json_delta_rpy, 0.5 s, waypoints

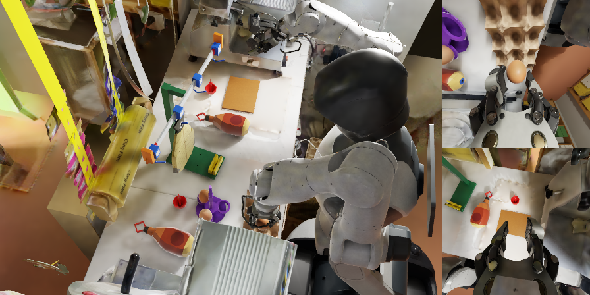R 432 -457 232, 74 19 -65, 25 -97 0, 37. L 242 155 102, -1 0 -100, -99 -11 1, 39. Camera 239 700 1335, 14 -53 -84, -97 -26 1

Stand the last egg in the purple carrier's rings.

{"right": {"position": {"x": -0.2, "y": 0.4, "z": 0.0}, "grip": 0.32}, "left": {"position": {"x": 9.5, "y": -5.5, "z": 6.8}, "rotation": {"roll": -0.6, "pitch": -1.0, "yaw": -2.5}, "grip": 0.28}}
